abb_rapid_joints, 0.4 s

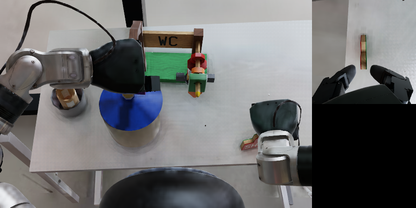R joints -63 -61 97 -28 19 77 -33, 281 -206 66, 4 -21 -98, 98 20 0, 25, tips -14 69 131, -14 102 128, -50 44 61. L joints -74 62 -55 7 38 -49 -3, 317 80 213, 18 9 -98, -8 -99 -10, 37, tips 29 63 122, 32 108 128, 53 42 46. Camera -8 5 766, 46 3 -89, 1 -100 -3
T_ROB_R: MoveAbsJ [-63.5,-61.0,97.4,-28.4,19.5,77.2,-33.2], vmax, fine, tool0;
T_ROB_R: g_MoveTo 24.6;
T_ROB_R: Set_thumb [-14.0,69.0,131.1];
T_ROB_R: Set_index [-14.3,102.3,128.2];
T_ROB_R: Set_middle [-50.0,43.9,61.3];
T_ROB_L: MoveAbsJ [-74.2,61.8,-54.8,7.3,37.6,-49.3,-3.0], vmax, fine, tool0;
T_ROB_L: g_MoveTo 37.0;
T_ROB_L: Set_thumb [28.5,62.6,122.2];
T_ROB_L: Set_index [31.8,108.1,127.7];
T_ROB_L: Set_middle [52.8,41.5,46.1];

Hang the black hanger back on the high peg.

T_ROB_R: MoveAbsJ [-61.0,-58.9,97.8,-25.3,18.5,78.6,-35.4], vmax, fine, tool0;
T_ROB_R: g_MoveTo 31.0;
T_ROB_R: Set_thumb [-14.0,69.1,131.1];
T_ROB_R: Set_index [-14.1,101.6,128.1];
T_ROB_R: Set_middle [-50.0,43.9,61.2];
T_ROB_L: g_MoveTo 0.0;
T_ROB_L: Set_thumb [28.5,62.9,122.1];
T_ROB_L: Set_index [31.9,108.2,127.7];
